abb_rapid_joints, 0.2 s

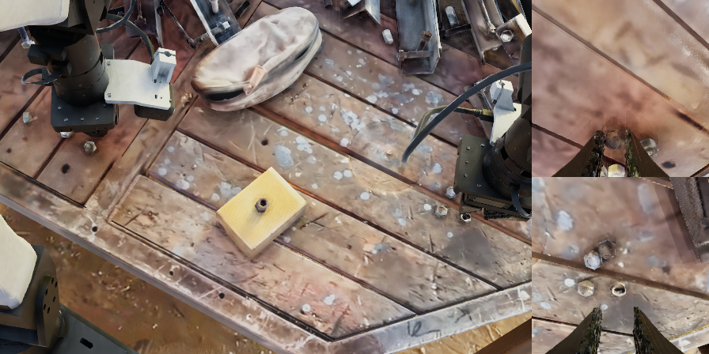R joints 18 121 91 -61 0 0, 370 -108 44, -3 -1 -100, 30 -95 0, 26. L joints 22 95 49 -44 -1 75, 234 326 15, -1 0 -100, -80 -60 1, 18. Camera 1 3 696, 38 16 -91, 51 -86 7
T_ROB_R: MoveAbsJ [17.7,120.5,90.6,-61.3,0.0,0.2], vmax, fine, tool0;
T_ROB_R: g_MoveTo 25.8;
T_ROB_L: MoveAbsJ [22.0,95.1,48.8,-44.1,-0.6,74.8], vmax, fine, tool0;
T_ROB_L: g_MoveTo 17.8;

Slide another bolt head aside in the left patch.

T_ROB_R: MoveAbsJ [17.7,120.0,88.2,-58.7,0.1,-5.9], vmax, fine, tool0;
T_ROB_R: g_MoveTo 26.5;
T_ROB_L: MoveAbsJ [21.4,94.3,51.0,-47.2,-0.5,74.1], vmax, fine, tool0;
T_ROB_L: g_MoveTo 29.4;
